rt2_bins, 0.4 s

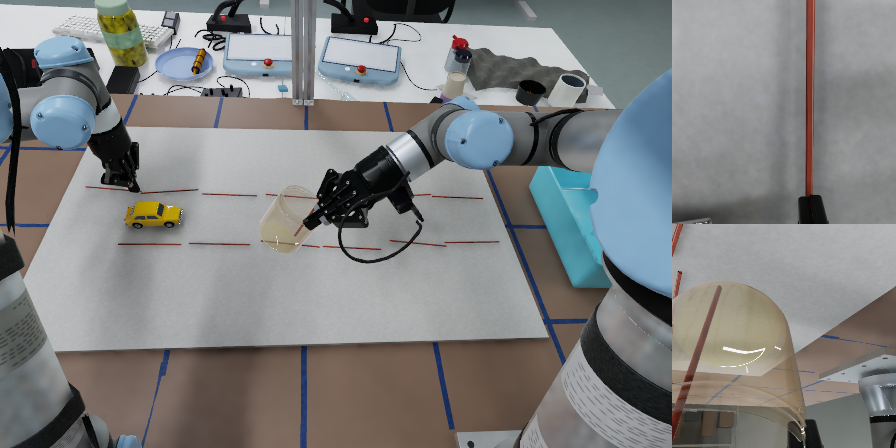R 429 -16 170, -33 80 -50, -92 -38 0, 4. L 631 373 37, -2 -3 -100, 99 -13 -1, 2. Camera 4 2 711, 61 -9 -79, -5 -100 7

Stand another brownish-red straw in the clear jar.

0 128 128 128 128 128 128 255 109 43 166 77 153 107 255
